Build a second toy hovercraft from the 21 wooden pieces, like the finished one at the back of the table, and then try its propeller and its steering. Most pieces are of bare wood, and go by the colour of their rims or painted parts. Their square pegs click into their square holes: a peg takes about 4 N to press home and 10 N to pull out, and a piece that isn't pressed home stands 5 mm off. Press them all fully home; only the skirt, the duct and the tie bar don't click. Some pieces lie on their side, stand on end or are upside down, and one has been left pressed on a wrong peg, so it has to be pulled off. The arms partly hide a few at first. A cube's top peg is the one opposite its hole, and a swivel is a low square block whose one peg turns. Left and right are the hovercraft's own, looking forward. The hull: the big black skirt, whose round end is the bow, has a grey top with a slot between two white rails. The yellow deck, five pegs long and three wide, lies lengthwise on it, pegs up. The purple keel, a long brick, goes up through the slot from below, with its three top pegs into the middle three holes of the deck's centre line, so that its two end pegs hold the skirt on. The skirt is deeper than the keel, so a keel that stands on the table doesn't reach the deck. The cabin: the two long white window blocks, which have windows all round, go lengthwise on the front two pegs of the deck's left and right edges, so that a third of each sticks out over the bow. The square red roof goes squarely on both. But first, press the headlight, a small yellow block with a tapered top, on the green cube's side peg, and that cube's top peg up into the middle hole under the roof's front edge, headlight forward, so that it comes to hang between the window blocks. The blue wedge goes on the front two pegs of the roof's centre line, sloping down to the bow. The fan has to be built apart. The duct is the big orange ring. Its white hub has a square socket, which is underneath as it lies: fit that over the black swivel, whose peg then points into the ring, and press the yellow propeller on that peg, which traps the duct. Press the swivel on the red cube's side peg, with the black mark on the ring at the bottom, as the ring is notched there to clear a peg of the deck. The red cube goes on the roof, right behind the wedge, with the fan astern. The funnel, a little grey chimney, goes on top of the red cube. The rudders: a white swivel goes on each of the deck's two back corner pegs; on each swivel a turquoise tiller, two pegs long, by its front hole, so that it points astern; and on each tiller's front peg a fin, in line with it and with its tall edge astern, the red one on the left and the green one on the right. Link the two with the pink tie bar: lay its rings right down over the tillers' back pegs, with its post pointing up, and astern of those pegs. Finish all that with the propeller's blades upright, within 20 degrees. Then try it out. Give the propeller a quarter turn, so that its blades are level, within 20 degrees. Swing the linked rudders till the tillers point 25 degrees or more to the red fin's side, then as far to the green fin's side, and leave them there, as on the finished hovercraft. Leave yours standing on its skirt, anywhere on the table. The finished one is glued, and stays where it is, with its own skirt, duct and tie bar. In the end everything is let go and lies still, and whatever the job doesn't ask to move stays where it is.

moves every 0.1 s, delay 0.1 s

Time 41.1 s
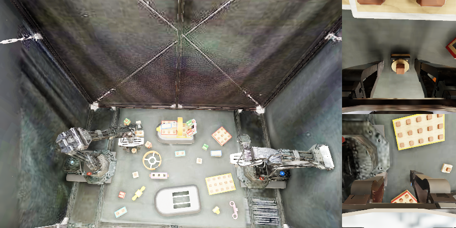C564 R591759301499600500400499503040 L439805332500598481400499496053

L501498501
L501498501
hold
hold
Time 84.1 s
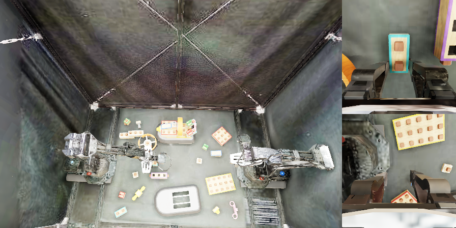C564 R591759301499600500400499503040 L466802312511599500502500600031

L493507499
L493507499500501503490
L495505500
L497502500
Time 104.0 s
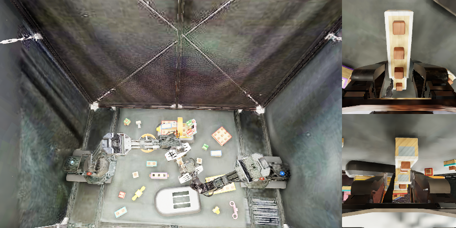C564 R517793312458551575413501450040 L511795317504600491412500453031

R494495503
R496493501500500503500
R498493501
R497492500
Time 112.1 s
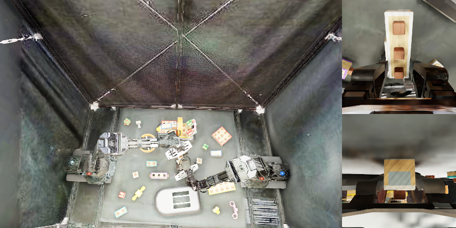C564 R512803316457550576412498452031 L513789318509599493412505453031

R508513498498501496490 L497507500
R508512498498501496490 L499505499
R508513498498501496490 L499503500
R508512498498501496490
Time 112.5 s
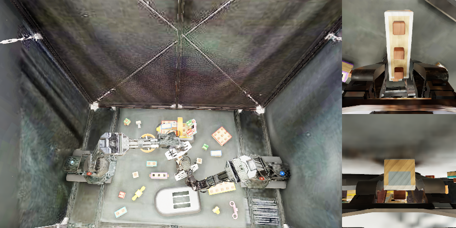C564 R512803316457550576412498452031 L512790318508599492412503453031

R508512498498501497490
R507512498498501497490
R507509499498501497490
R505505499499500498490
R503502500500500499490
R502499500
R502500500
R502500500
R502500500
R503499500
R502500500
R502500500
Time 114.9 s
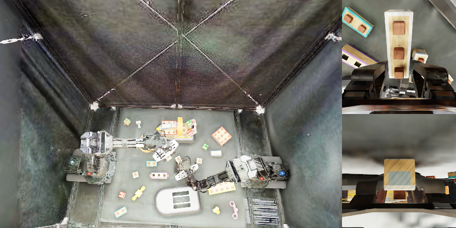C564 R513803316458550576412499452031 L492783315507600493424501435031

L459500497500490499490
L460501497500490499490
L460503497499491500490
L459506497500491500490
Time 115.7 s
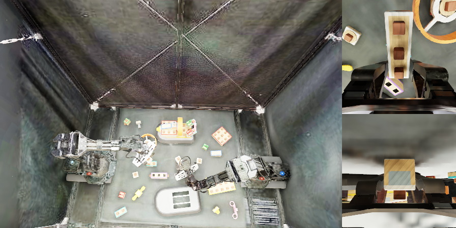C564 R513803316458550576412499452031 L463787313509599495441501419031

L470526497499493501490
L477534498500495501490
L485531498500497501490
L491531499
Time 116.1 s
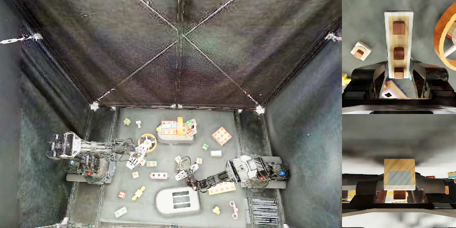C564 R513803316458550576412499452031 L455795312510599496447502415031

L495534499
R500485500 L497526499
R500470500 L496514499
R498463500 L496506499
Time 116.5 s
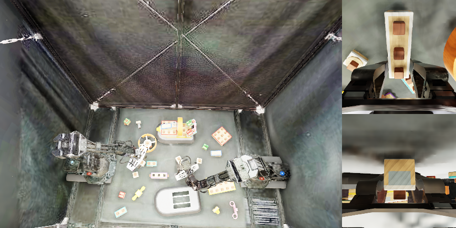C564 R513799316459551575412500452031 L455803312510599496448502415031

R511467499500505502490 L496505499
R525473498499509502490 L496505499
R531477495498510501490 L496505499
R535486492498510501490 L497504499
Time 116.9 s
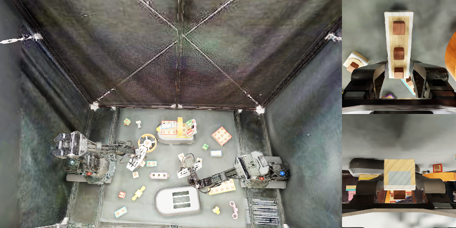C564 R520790317465552578408498460031 L454803312509600495447501415031

R538494492499511500490 L498502499
R541499493499512500490
R529500494500508500490
R529500494501508500490
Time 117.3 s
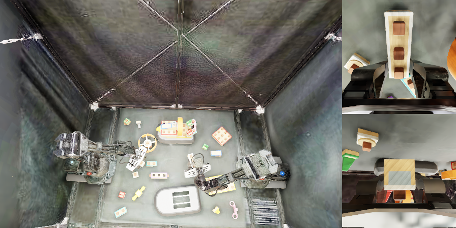C564 R533788316476554581404498473031 L454804312508600495447500415031

R534499495501510500490
R540499495501512500490
R529499495501508500490
R530499496502508500490
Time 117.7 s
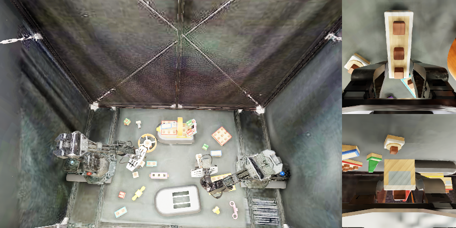C564 R545788315486554583401498485031 L454804312508600495447500415031

R535500497502509499490
R541500497502510499490
R530500497502507499490
R523510498502506499490
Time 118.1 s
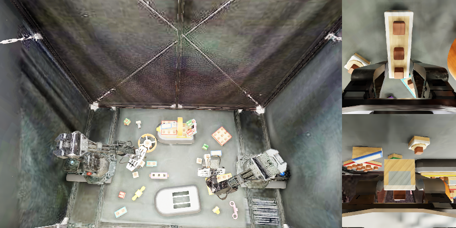C564 R557788315496553585400498496031 L454804312508600495447500415031

R519517498503505499490
R519521498503504498490
R516519498503503498490
R509518498
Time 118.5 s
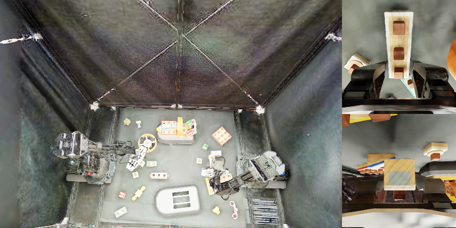C564 R563794315501551586400498503031 L454804312508600495447500415031

R505516499
R503514499
R502513500
R501512500
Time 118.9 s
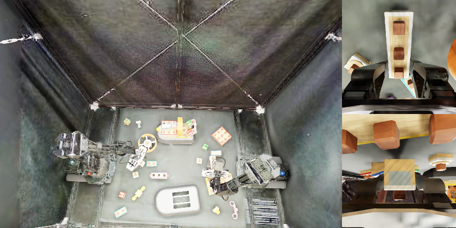C564 R564798315502551586400498504031 L454804312508600495447500415031

R501511499
R501511499
R501509500
R501506500
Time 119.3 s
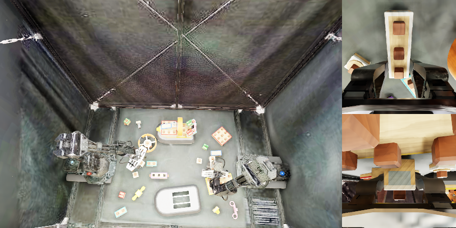C564 R564801315502551586400498504031 L454804312508600495447500415031

R501504500
R501503500
R501503499
R501503500
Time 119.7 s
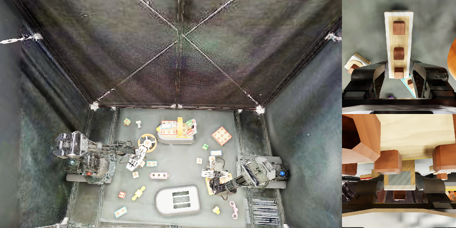C564 R564802315502551586400499504031 L454804312508600495447500415031

hold
hold
hold
hold
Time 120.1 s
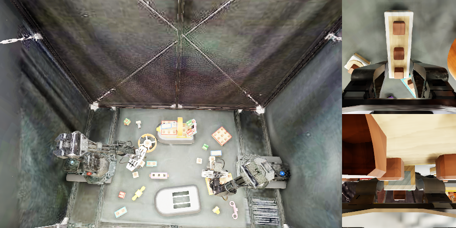C564 R564802315502550586400499503031 L454804312508600495447500415031

R500499500500500499515 L500500500500500500515
R501499500500500500515 L500499500500500500515
R500499500500500500514 L500499500500500500513
hold
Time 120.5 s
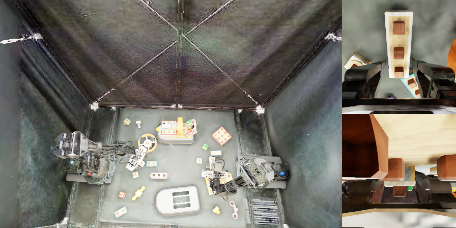C564 R564802315502550587400500503045 L454804312508600495447500415044

hold
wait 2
R500483491 L500481501500500500509
R498466482 L500462501500500499509
R503455485495504499500 L503458496500506499505
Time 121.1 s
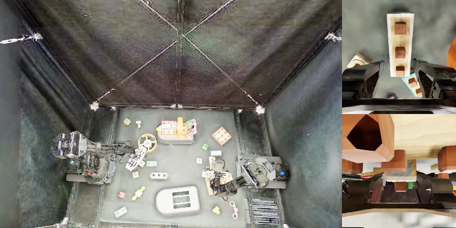C564 R565797313503550587400501503045 L453799311507600495447499415052

R509454494491508498500 L505465491500512499500
R516461502486511497500 L506477486500518500500
R520469505483513497500 L507484483500521499500
R521477504481513497500 L507491482499522499500
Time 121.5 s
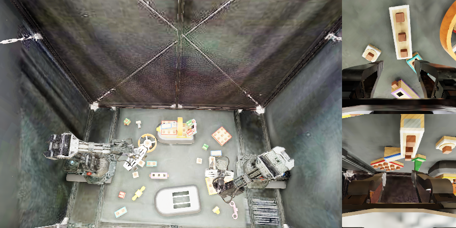C564 R570783312513561578401508511045 L454791307505600494432499427052

R520481502480512498500 L508493482499522499500
R519483499479510499500 L507496482499521499500
R517483497479508500500 L506498481499521500500
R517483494478507502500 L505498481499521500500
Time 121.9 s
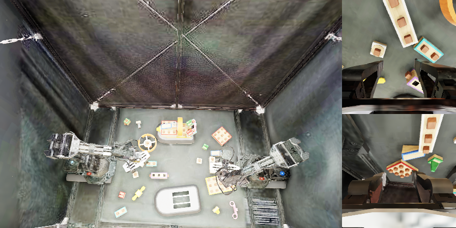C564 R578777312524577559403516518045 L455789301504600491415498448052

R516483493478506503500 L505498481499521500500
R514483491479504505500 L505498481499522499500
R512483490479502506500 L505498480499522499500
R511483488479500508500 L504498480499521499500
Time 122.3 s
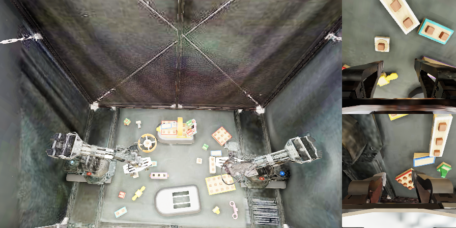C564 R584771309522591536403518516045 L455789294501599489404498473052

R511483488480500509500 L503499481499521500500
R509482486481498510500 L503498481499522499500
R508482486482497511500 L503498481498522499500
R507482485483495513500 L502498480498522499500
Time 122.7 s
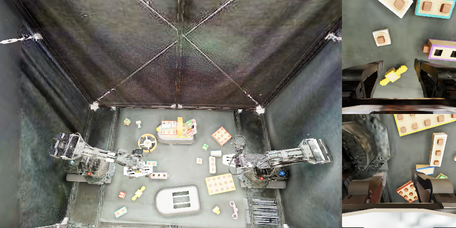C564 R589764304511598513401510509045 L455789288498599488400497500052

R506481485484495514500 L502498480498521499500
R502488491490497509500 L501498479498521499500
R499495496495500503500 L501498479498521499500
R497499500 L500499480498522499500
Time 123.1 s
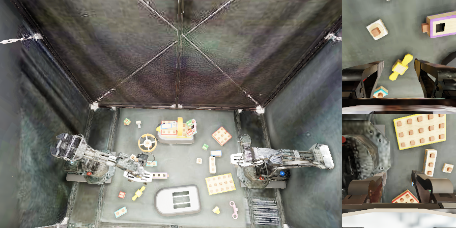C564 R592759300499600500400499503045 L454789281494599487403498526052

R497500501 L500498480498522499500
R497500502 L500499479498521499500
R496500502 L499500480498521499500
R496500501 L499502480497522499500
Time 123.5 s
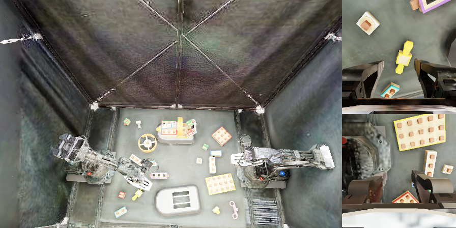C564 R592760300500600499400500503045 L453790275491599487414499551052

R497500501 L499504479497522499500
R498499500 L500509485498514499500
R498498501 L502511491499507499500
R498499500 L503512496
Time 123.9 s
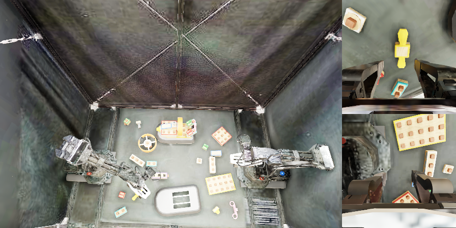C564 R591760301500600499400500503045 L451793270488598487425500566052

L502511498
L500511499
L500510499
L500509499
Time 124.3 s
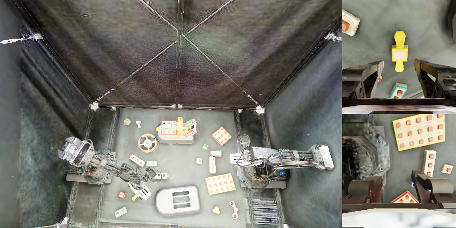C564 R591760301500600499400500503045 L452796270488598487425500567052

L499509498
L499508499
L499505499
L500502500
